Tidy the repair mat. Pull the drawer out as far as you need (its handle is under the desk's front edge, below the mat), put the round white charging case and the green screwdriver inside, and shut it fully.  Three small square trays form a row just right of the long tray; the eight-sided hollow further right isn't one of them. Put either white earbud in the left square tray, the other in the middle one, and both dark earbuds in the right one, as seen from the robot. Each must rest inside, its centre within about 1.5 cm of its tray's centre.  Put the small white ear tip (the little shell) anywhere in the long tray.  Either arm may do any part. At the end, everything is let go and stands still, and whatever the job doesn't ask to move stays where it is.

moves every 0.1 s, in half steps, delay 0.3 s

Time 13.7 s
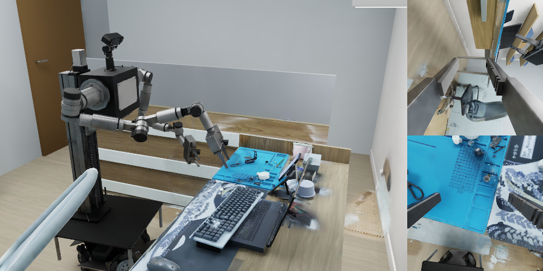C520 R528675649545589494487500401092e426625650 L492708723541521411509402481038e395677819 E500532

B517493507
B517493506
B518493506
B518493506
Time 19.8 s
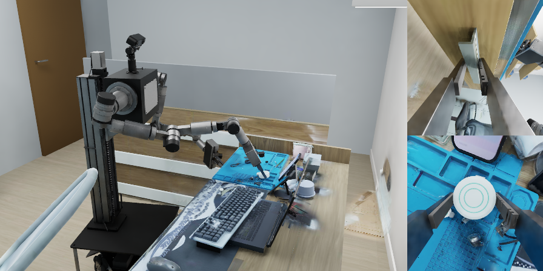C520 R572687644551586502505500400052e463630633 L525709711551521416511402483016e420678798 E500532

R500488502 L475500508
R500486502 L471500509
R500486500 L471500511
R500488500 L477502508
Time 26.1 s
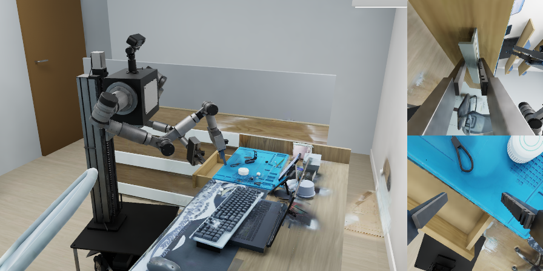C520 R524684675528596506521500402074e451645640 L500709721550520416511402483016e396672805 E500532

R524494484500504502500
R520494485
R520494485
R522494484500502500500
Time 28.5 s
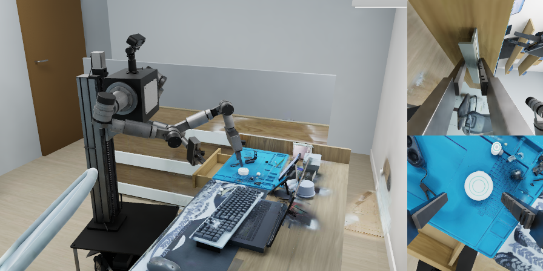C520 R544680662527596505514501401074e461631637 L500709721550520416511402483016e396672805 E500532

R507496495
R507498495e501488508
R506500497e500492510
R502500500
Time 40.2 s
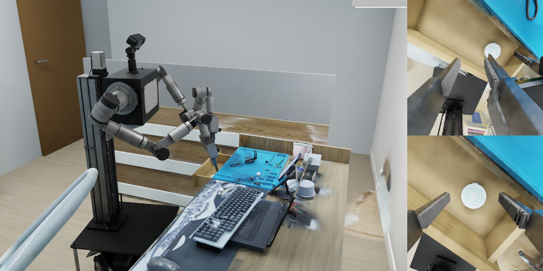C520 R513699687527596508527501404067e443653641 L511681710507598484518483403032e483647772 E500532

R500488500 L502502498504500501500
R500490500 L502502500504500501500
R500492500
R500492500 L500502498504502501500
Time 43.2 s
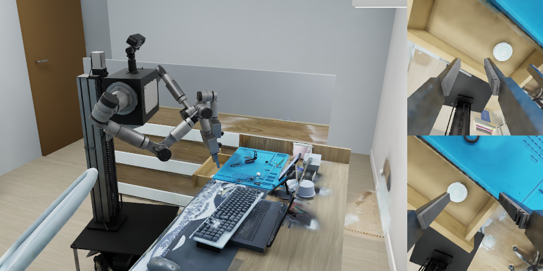C520 R515689674526596507526500403067e447652635 L512684709501600500517500401032e485640763 E500532

R506490477500504500500
R509490478
R510488476500502502500
R510486476500504502500e506490501
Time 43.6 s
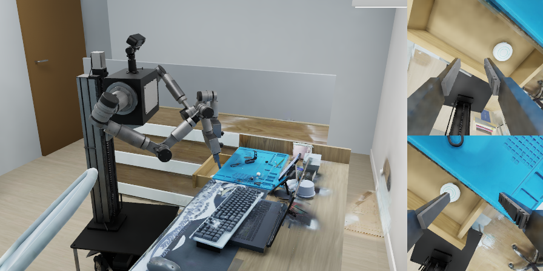C520 R516686669526596507523500403067e449651633 L512684709501600500517500401032e485640763 E500532

R510488476e505492503
R510490476498504502500
R508488476
R510488476
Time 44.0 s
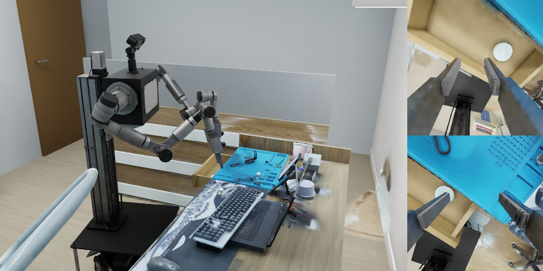C520 R519684663525597506521501402067e451650631 L512684709501600500517500401032e485640763 E500532

R510488476500502500500
R510488476500504502500
R511488478
R511488478500502500500
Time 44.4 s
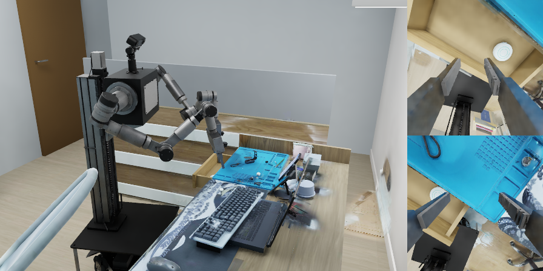C520 R521682659524597505520500402067e453648630 L512684709501600500517500401032e485640763 E500532

R510488476500504500500e506492501
R510488474e507490503
R508488476500504502500
R509488478
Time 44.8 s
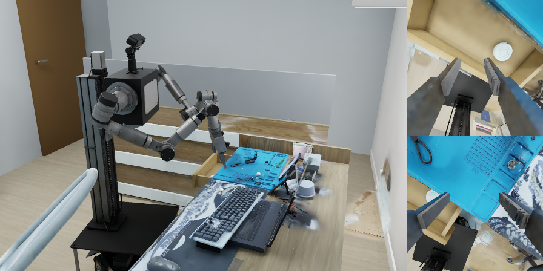C520 R523679654524597505517501402067e455646628 L512684709501600500517500401032e485640763 E500532

R509488480
R509490480498502502500
R507492483
R508492485
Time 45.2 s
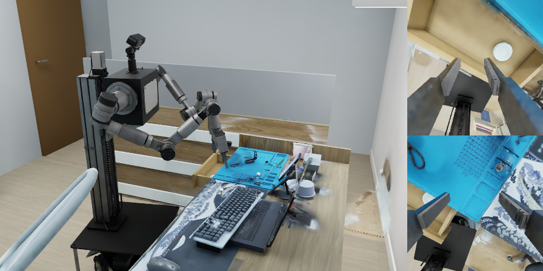C520 R525677649523597505516501401067e457644627 L512684709501600500517500401032e485640763 E500532

R506492485500502500500
R504492487e501496508
R504494489e500496510
R505496491500502500500
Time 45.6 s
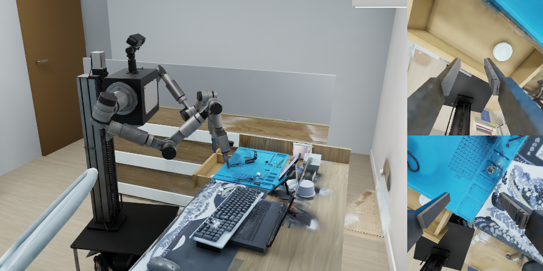C520 R526675646522597504514500401067e458643626 L512684709501600500517500401032e485640763 E500532

R503496493
R503496493
R503496493
R503496491500502502500
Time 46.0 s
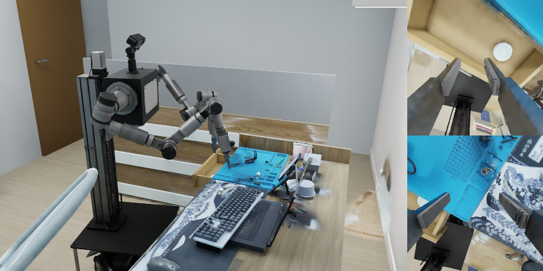C520 R527674644522597504514501401067e459642626 L512684709501600500517500401032e485640763 E500532

R503496491
R505494491
R503496491e500496510
R503496491e500496512
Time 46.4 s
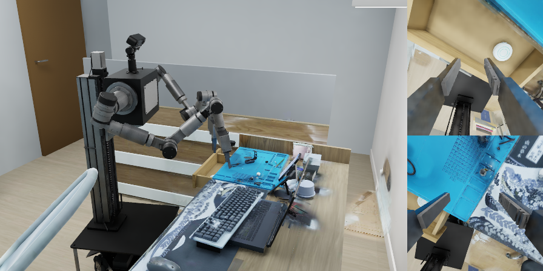C520 R527674643521598504513501401067e459641626 L512684709501600500517500401032e485640763 E500532

R503496493
R503496493500502500500
R503496493
R503496495
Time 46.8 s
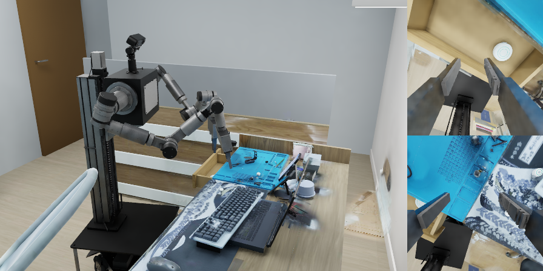C520 R528673640521598503512501401067e460640626 L512684709501600500517500401032e485640763 E500532

hold
hold
hold
hold
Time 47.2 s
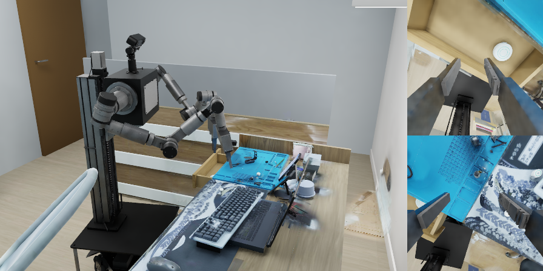C520 R529672640521598503512501401067e460640625 L512684709501600500517500401032e485640763 E500532

B503496494
B506492489
B509488484
B511485484
B511484481
B511484480
B511485481
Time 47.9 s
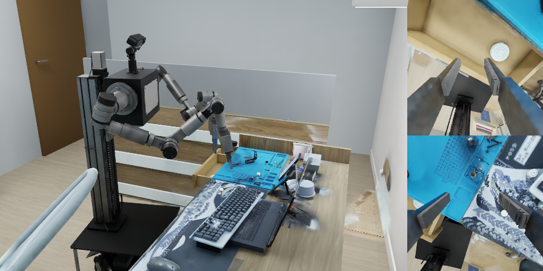C520 R529672635521598503510501401067e460640622 L513684705501600500515500401032e487640759 E500532

B512485481
B512485481
B512485480
B511485480
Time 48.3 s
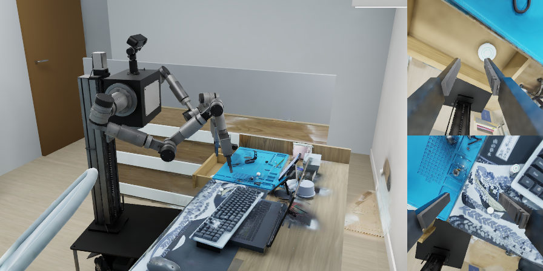C520 R528672626521598502507501400067e459640615 L515684696501600500512500401032e491640751 E500532

B511485480
B511485480
B511485481
B511484481
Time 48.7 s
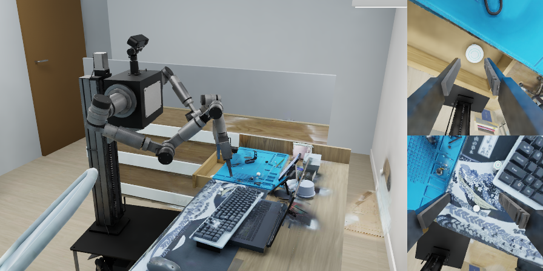C520 R527672616521598501503501400067e458640608 L517684686501600500508500400032e495640743 E500532

B511484481
B512485480
B512485480
B512485480
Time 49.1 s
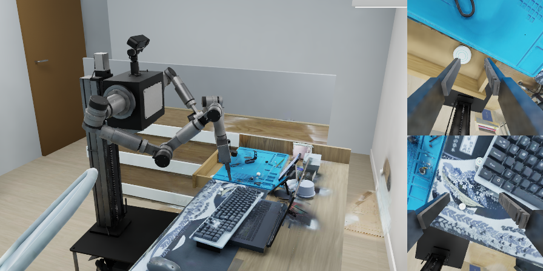C520 R526672606521598501499501400067e456640601 L519684677501600500504500400032e498640734 E500532

B511485480
B511485481
B511485481
B511485481
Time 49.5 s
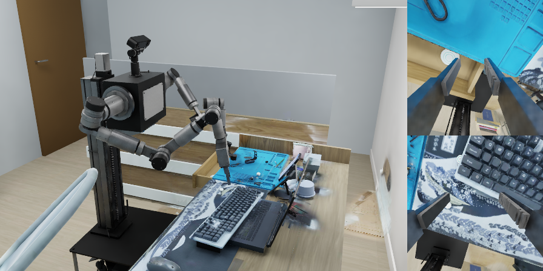C520 R525672596521598500495501400067e454640594 L520684668501600500500500400032e502640725 E500532

B512485481
B512485480
B512485480
B511485480
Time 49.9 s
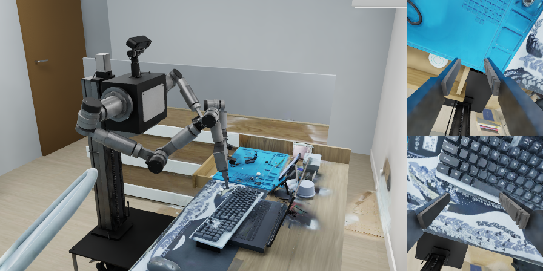C520 R523672587521598499491501400067e452640587 L520684658501600500497500400032e505640717 E500532

B511485480
B511485480
B512485481
B512485481
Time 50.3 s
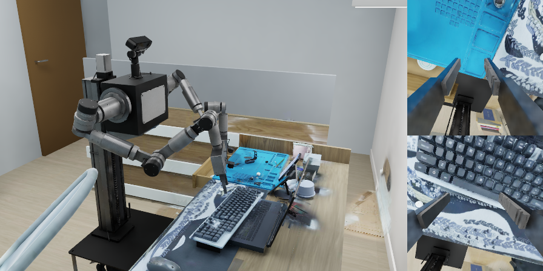C520 R520672577521598498488501401067e450640580 L521684649501600500493500400032e507640708 E500532

B512485481
B511485481
B511485480
B511485480
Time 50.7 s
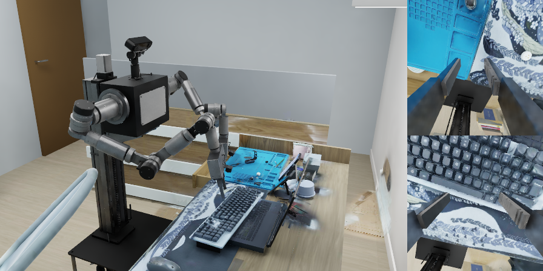C520 R518672568521598497484501401067e447640573 L521684639501600500489500401032e509640699 E500532

B512485480
B512485480
B512485481
B511485481
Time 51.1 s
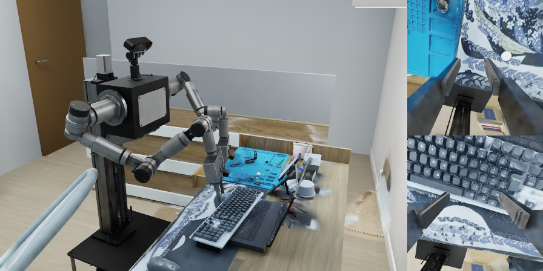C520 R514672559521598497480501402067e445640567 L520684630501600500485500401032e511640690 E500532

B508489486
B506493491
hold
hold
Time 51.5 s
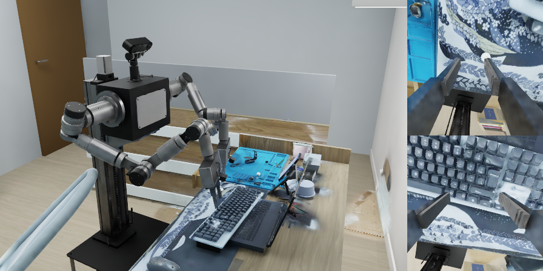C520 R511672550521598496476501403067e442640561 L520684620501600500481500402032e513640682 E500532

hold
hold
hold
L496510498
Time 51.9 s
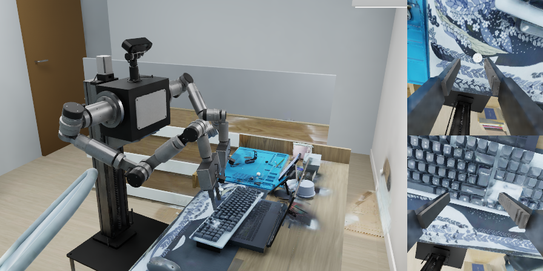C520 R510672548521598496476501403067e441640559 L520684619501600500481500402032e513640679 E500532

L494520494
L492524491
L494518494
L496518498
L497524499
L497528499
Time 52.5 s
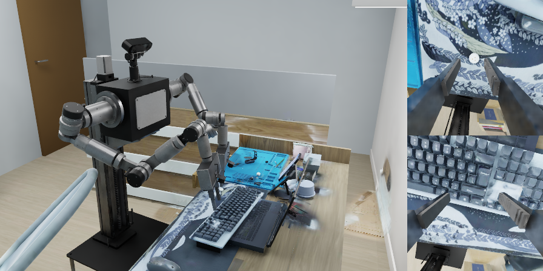C520 R510672548521598496476501403067e441640559 L518688617500600499481500402032e512641679 E500532

L499524498e482516501
L499516498e483514498
L497510499
L498504501500502500495
